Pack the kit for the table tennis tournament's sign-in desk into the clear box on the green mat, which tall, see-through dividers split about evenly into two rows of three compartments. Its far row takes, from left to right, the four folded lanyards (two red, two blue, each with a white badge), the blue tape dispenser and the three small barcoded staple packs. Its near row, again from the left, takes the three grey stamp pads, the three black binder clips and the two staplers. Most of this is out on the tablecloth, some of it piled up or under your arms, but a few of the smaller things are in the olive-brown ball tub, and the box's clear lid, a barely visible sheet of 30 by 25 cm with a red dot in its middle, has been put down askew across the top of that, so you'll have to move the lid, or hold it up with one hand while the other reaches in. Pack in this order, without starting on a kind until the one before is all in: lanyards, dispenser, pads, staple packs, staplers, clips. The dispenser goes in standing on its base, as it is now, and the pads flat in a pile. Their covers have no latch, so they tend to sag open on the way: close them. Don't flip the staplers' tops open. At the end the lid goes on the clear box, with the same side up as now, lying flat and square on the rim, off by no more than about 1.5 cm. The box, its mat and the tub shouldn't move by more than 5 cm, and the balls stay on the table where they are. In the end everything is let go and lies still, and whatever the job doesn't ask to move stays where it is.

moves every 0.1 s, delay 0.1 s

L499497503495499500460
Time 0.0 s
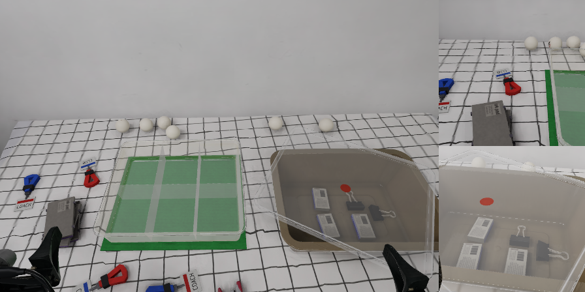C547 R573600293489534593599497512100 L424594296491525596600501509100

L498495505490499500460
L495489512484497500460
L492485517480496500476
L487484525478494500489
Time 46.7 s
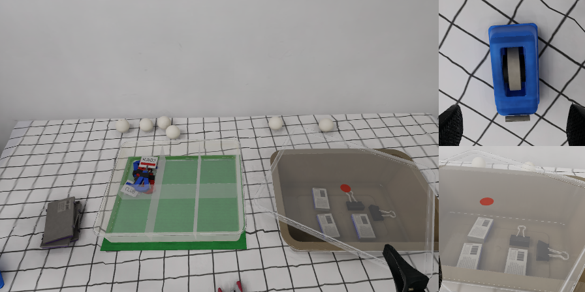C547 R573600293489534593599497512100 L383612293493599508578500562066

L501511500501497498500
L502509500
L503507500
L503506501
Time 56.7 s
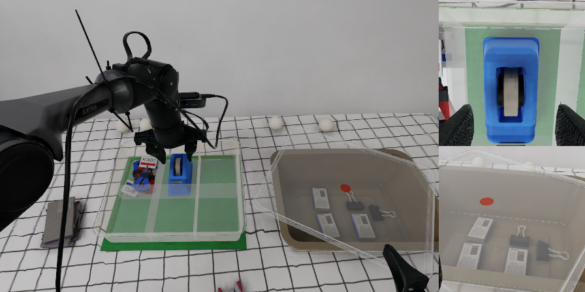C547 R573600293489534593599497512100 L473618351502599513600497503052

L499494499
L499495500
L499496500
L499498500
hold
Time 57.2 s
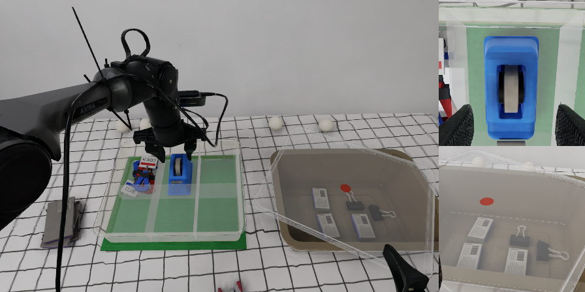C547 R573600293489534593599497512100 L472617350502599513600497503052

hold
hold
hold
L493493497500499500522
L487486494500498500522
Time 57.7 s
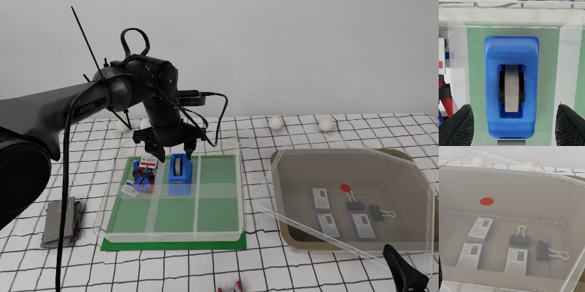C547 R573600293489534593599497512100 L472616350502599514600497503063

L476487487499497500511
L466493482498495500500
L465499481498495501500
L464502480498494500500
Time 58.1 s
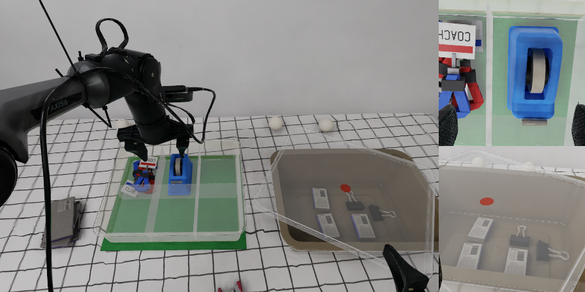C547 R573600293489534593599497512100 L463612346501599513600498506073

L464502481499495500500
L466502483500495499500
L466502483500495499500
L465502483500494499500
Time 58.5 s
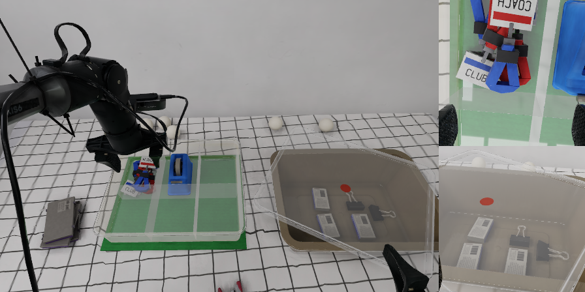C547 R573600293489534593599497512100 L451611339499599512599500511073

L467503483500494499500
L467503483500494499500
L466503482500494499500
L468503483500495498500
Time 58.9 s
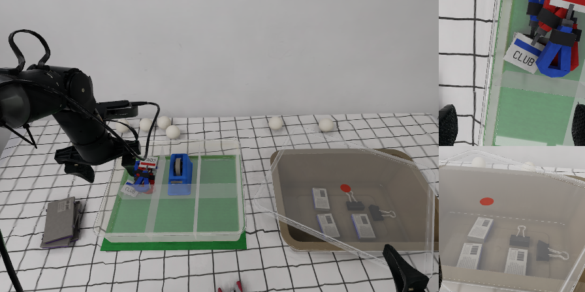C547 R573600293489534593599497512100 L439611333498599511598500517073

L467503482500494498500
L466504481500494498500
L467504483500494499500
L468506483500495499500
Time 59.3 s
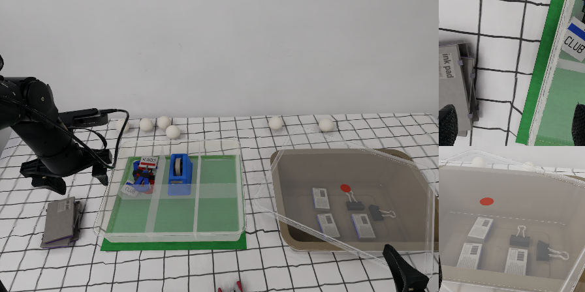C547 R573600293489534593599497512100 L427612327498599510597500523073

L471507485500495499500
L475507486500495499500
L479506489501496499500
L487505494501497498500
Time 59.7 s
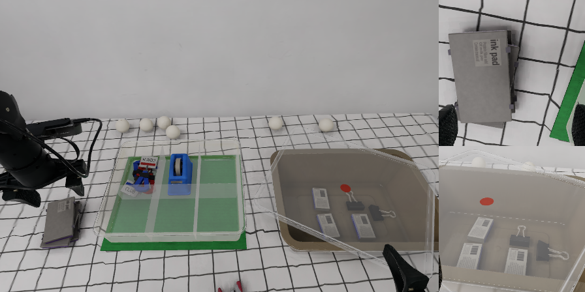C547 R573600293489534593599497512100 L418613322497599510596501528073

L491507496501498498500
L493508496501498498500
L493509496500497499500
L494509497500497499500
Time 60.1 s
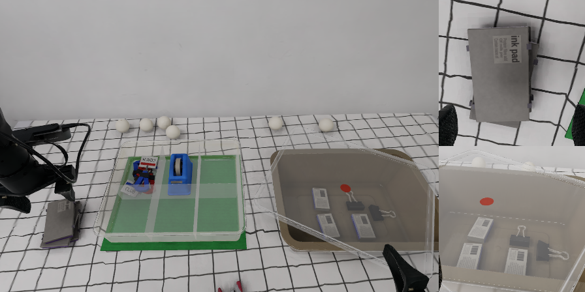C547 R573600293489534593599497512100 L414614320497599510596500529073

L495508497501497499500
L494509497
L494509497
L496508498
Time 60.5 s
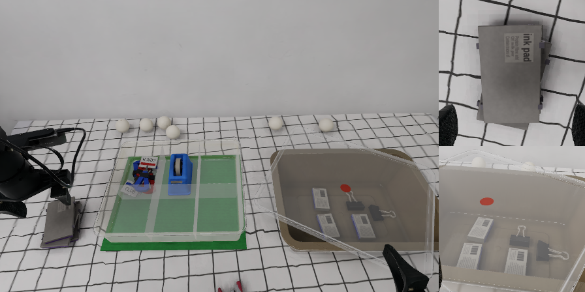C547 R573600293489534593599497512100 L412616319496599510595500530073

L498506499
L500505500
L501504500
L501504500
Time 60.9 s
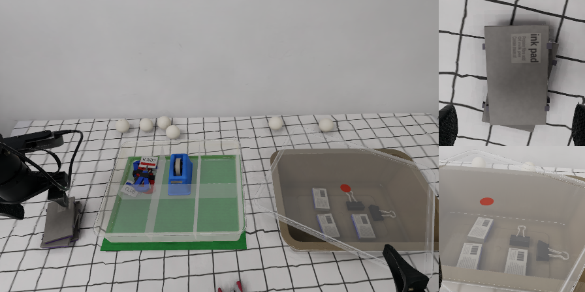C547 R573600293489534593599497512100 L411616319496599510595500530073

L501504500
L501504500
L501503500
L501503500
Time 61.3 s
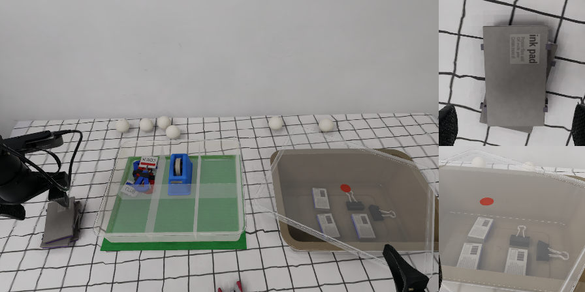C547 R573600293489534593599497512100 L412617319497599511595499531073

L500502499
hold
hold
hold
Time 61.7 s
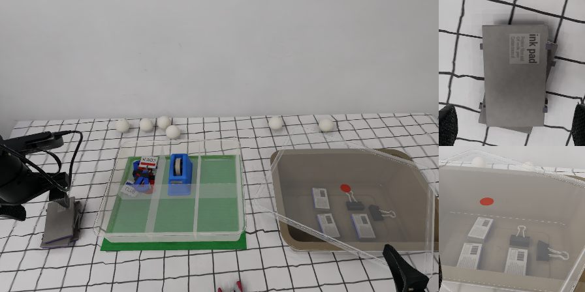C547 R573600293489534593599497512100 L412617319498599511595499531073

hold
L499508504
L498516509
L497524510
L498528508
L499526505
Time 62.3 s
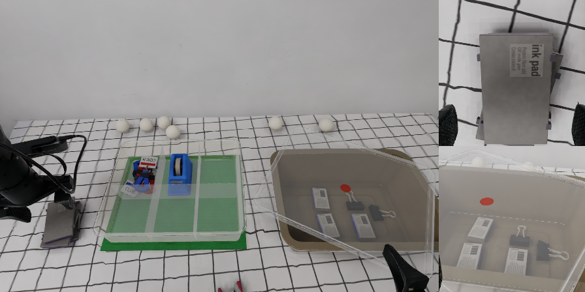C547 R573600293489534593599497512100 L411624321498599510595499531073

L500523503
L501517503
L501513502
L501507502500501500494
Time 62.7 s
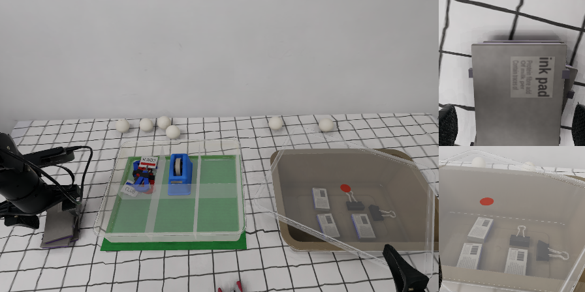C547 R573600293489534593599497512100 L411631321498599510595499532073

L501502502500501500494
L501500501500501500488
L501499502500501500488
L501499502501501500488
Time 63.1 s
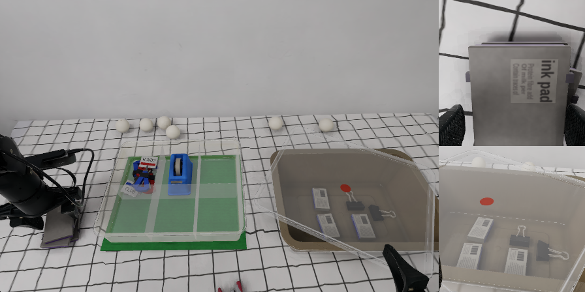C547 R573600293489534593599497512100 L411632321498600510595499531058

L501499502501500500488
L500499502501500500488
L500499501500500500494
L500499501500500500494
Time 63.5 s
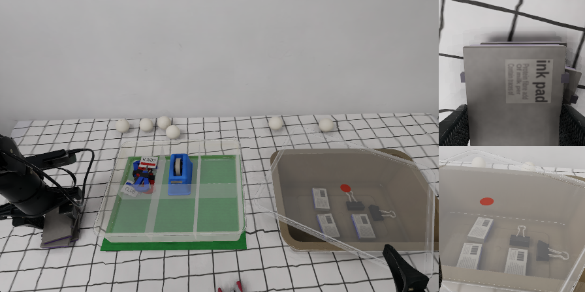C547 R573600293489534593599497512100 L411632321498600510595499531056

L500490501500500500494
L500482501500500500504
L502465500500503500500
L504452499500506501500
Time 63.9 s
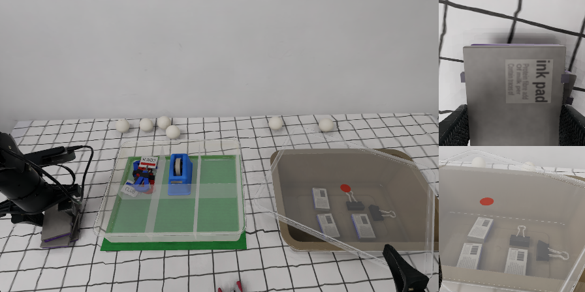C547 R573600293489534593599497512100 L411628322498599511595498531056

L513444498500509501500
L521443497500511501500
L517461497499508501500
L508479496499505501500
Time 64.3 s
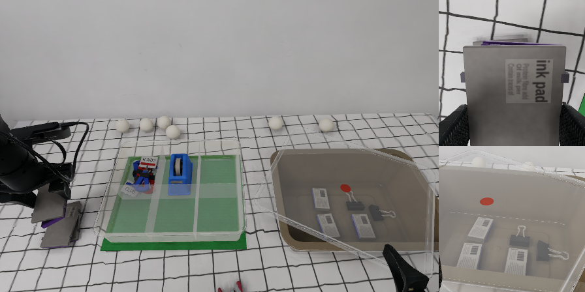C547 R573600293489534593599497512100 L416611322500599511597497523056

L501492496
L499496498
L499496498
L499496498
L499496499
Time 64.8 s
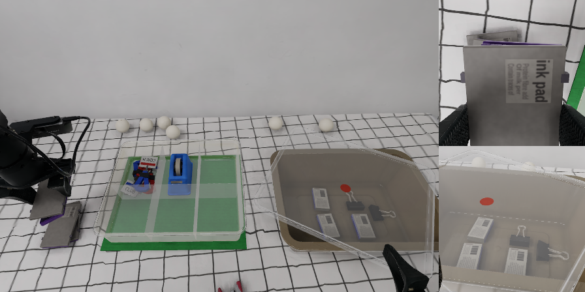C547 R573600293489534593599497512100 L416610322500599511598498522056

L500497499
hold
hold
hold
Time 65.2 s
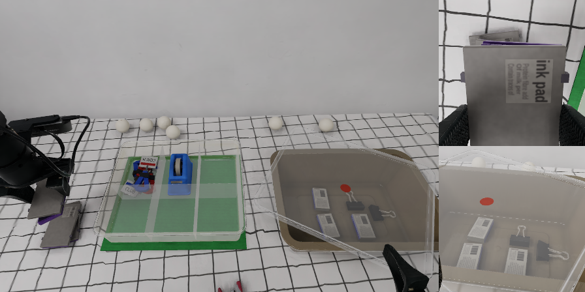C547 R573600293489534593599497512100 L416609322499599511598498521056

hold
L510492501500502500500
L520485501500504500500
L532485501500505500500
L539490501500505500500
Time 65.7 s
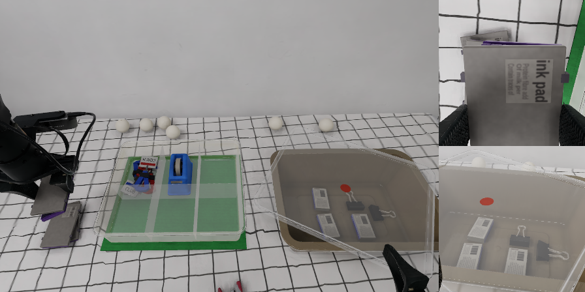C547 R573600293489534593599497512100 L422606322499599511599499515056

L539495500499504499500
L539499500499504499500
L540500501500505500500
L540502501500505500500
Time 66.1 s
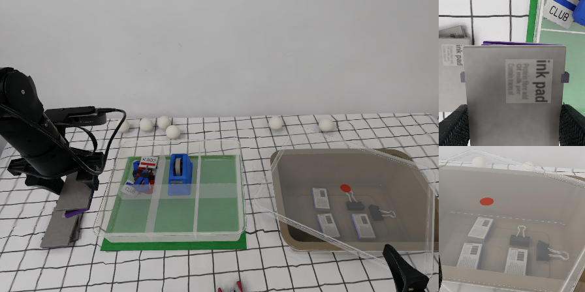C547 R573600293489534593599497512100 L435605322501599510600499508056

L538511502500505500500
L536521502500504500500
L529524503499503500500
L516534502
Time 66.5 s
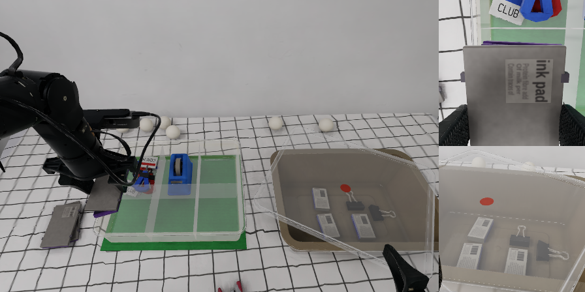C547 R573600293489534593599497512100 L448607323501599511600499500056

L506543501
L501546501
L500546501
L500545501
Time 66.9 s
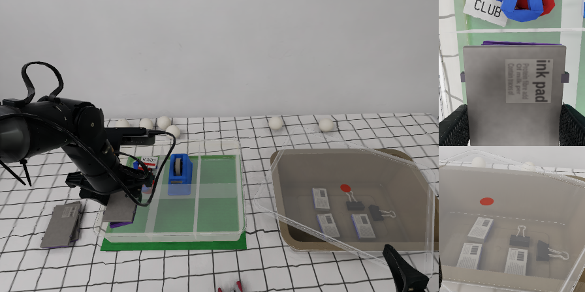C547 R573600293489534593599497512100 L449620323501599510600499500056

L500539501
L500532500
L500520500500499499514
L500512499
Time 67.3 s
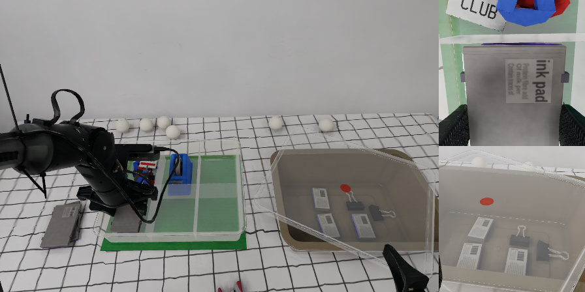C547 R573600293489534593599497512100 L449629323501599511600499500060

L500508498499499499496
L499508498499498500493
L499508497
L499506497
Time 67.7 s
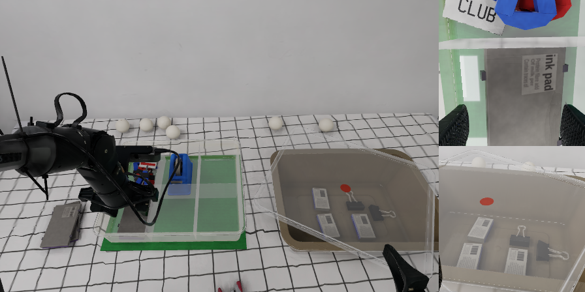C547 R573600293489534593599497512100 L449630323501599511600499500058

L500504498
hold
L500494499
L500487499
